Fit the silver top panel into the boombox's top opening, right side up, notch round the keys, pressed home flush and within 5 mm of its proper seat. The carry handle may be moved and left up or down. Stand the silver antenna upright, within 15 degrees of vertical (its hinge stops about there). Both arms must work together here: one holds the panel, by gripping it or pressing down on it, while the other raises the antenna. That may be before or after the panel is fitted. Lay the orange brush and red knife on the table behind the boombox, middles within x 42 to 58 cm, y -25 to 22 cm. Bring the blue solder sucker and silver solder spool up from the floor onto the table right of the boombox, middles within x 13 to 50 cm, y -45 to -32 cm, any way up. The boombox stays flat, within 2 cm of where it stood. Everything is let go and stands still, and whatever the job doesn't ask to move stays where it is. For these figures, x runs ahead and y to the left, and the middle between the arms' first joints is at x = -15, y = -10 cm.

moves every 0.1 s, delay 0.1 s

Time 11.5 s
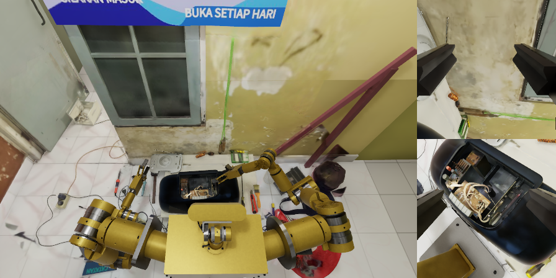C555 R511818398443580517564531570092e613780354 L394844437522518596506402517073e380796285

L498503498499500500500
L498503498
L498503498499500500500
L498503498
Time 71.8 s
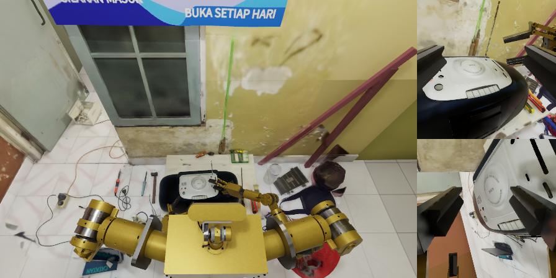C555 R503834394426550544543586475058e609797295 L469820366549514586585472456087e363790312

R487505480500493497500e509501511
R485509471500490494500e513501516
R486515461500487491500e517501522
R492521457500486489500e521500526
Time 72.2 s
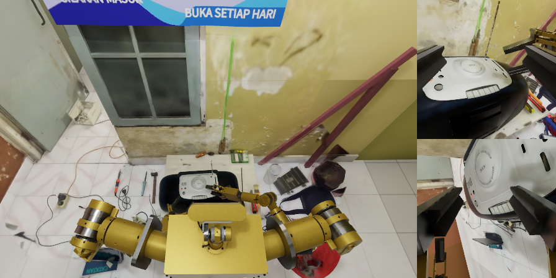C555 R498838383425556535552583479058e613797299 L469820366549514586585472456087e363790312

R502529454501485486500e524498529
R516536456503486483500e527496532
R531542461504487480500e530493535
R547546468505488478500e531490537
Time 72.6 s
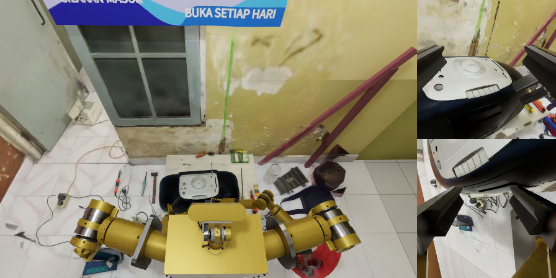C555 R501851363433571521571569491058e623796311 L469820366549514586585472456087e363790312

R561547479506490478500e532487537
R573545491507493477500e533484537
R584540502509495477500e532481536
R588532513511496478500e532478533
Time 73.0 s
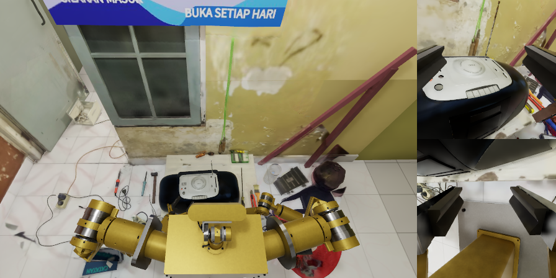C555 R528870355457588521590543505058e635791325 L469820366549514586585472456087e363790312

R590525520511498479500e530477530
R585515524511499482500e527477527
R578507526511500485500e525477523
R569502525510500487500e522479518
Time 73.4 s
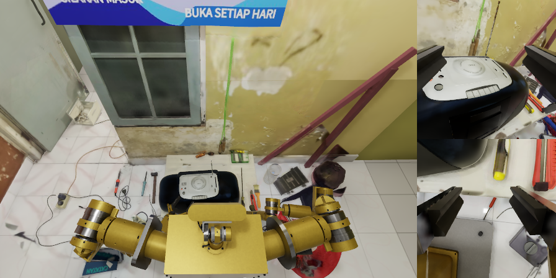C555 R563880363482592535598515511058e647782336 L469820366549514586585472456087e363790312

R557499522508500490500e517482514
R542497517506500493500e513486510
R525497511504500495500e507492506
R509499505e501498503
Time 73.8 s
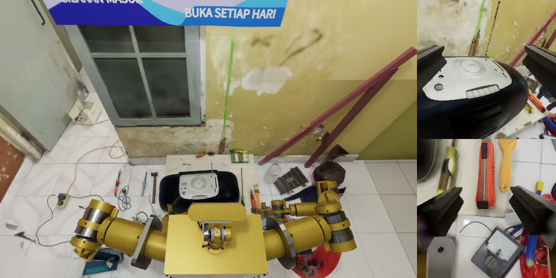C555 R584879371494590544599501511058e653775342 L469820366549514586585472456087e363790312

hold
hold
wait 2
R495508501500500501500e499506492
R488527503e494520472
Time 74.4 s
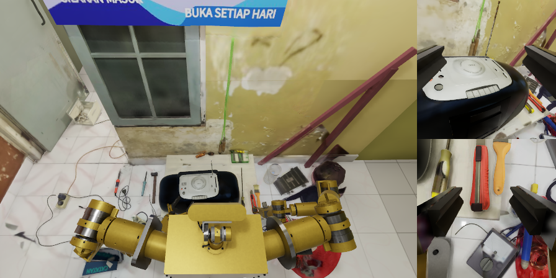C555 R585879373495589546599500511058e653776341 L469820366549514586585472456087e363790312

R492543499e490528455
R500539492498503499500e492523459
R504520490498502499500e496511479
R500506494
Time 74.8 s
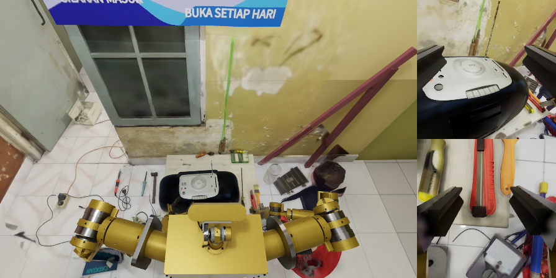C555 R583892373496589545599499510058e651783329 L469820366549514586585472456087e363790312

hold
hold
hold
R500506501
R499512501
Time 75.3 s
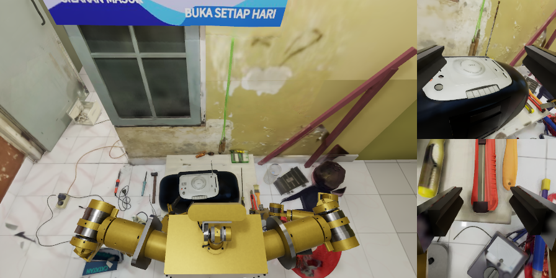C555 R583893372496589545599500510058e651784328 L469820366549514586585472456087e363790312

R499514501
R498514500
R499510500
R499504499500501500460
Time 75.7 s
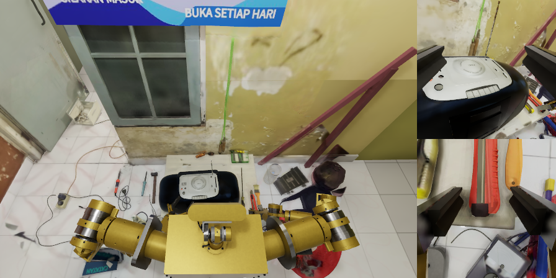C555 R583898373496589545599499511058e649785327 L469820366549514586585472456087e363790312

R500501500500501500460
R499500499500500500460
R500500500500500500464
R500500500500500500464
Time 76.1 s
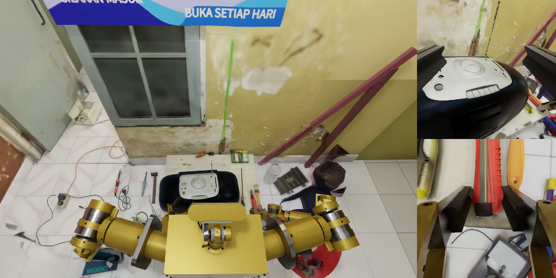C555 R583899373496589546599499510037e648786326 L469820366549514586585472456087e363790312

R500500500500500500464
R500494499
R500488500
R499486501
